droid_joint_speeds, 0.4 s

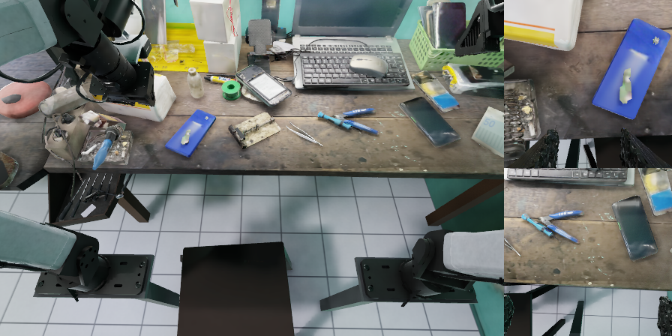R joints -13 77 99 -84 -7 -13, 278 -353 316, 48 2 -88, 2 -100 -1, 94. L joints -15 85 72 -58 -4 -12, 319 236 163, 34 -2 -94, -5 -100 0, 42. Camera -82 0 567, 51 1 -86, 1 -100 0

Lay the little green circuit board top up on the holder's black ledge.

[0.00, 0.00, 0.00, 0.00, 0.00, 0.00, 0.00, -0.14, 0.61, 0.30, -0.14, 0.11, -0.17, 0.63]
